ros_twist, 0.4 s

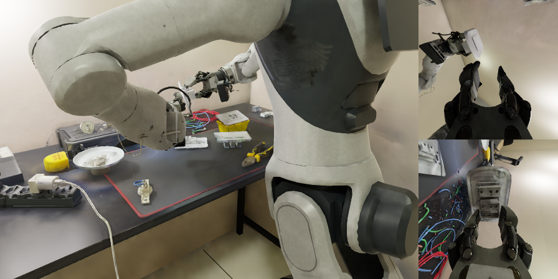R 488 32 171, 23 93 -28, 6 28 96, 43. L 392 170 176, 83 -56 0, 56 83 -2, 35. Camera -419 628 420, 74 -56 -38, -61 -80 0

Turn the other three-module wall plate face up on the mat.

right_twist: {linear: {x: 0.020, y: 0.054, z: 0.005}, angular: {x: 0.29, y: 0.04, z: -0.23}}
right_gripper: {position: 0.022}
left_twist: {linear: {x: 0.019, y: -0.033, z: -0.009}, angular: {x: -0.20, y: 0.21, z: 0.04}}
left_gripper: {position: 0.035}
